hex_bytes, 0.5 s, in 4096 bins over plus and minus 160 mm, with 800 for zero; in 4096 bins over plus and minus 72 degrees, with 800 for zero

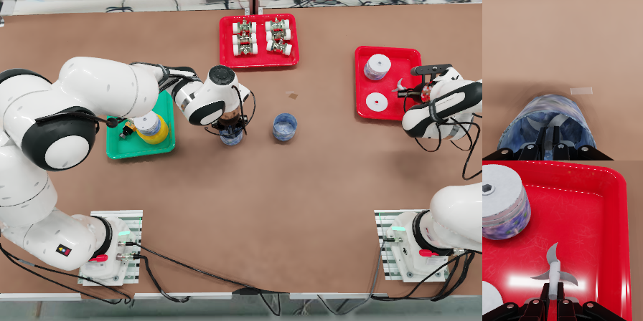R 607 1015 605, -4 83 55, 100 0 7, 11. L -70 1006 447, 0 100 0, 99 0 13, 12. Camera 1051, -3 95 31, 100 3 0

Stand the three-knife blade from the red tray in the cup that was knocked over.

81A80A7B38047C5805FFA7FF8057F97FC801801B81
